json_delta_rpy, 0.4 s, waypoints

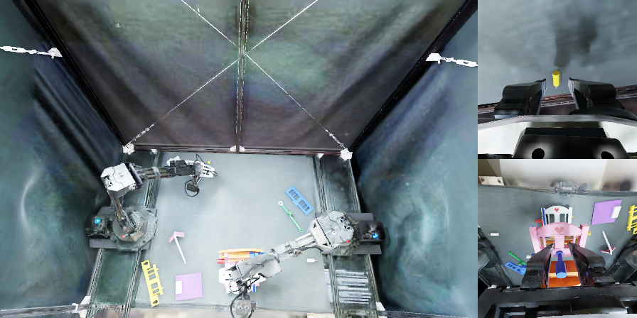R -198 -22 205, -1 0 -100, -5 100 0, 31. L 317 165 38, 47 -13 -87, 27 96 0, 32. Camera -262 9 1215, 47 -1 -88, 2 -100 2

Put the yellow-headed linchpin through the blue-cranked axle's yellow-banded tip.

{"right": {"position": {"x": 0.9, "y": -1.6, "z": -3.0}, "rotation": {"roll": -0.5, "pitch": -0.3, "yaw": 0.0}, "grip": 0.52}, "left": {"position": {"x": 2.8, "y": -3.1, "z": -4.2}, "rotation": {"roll": -0.5, "pitch": -0.3, "yaw": -0.1}}}
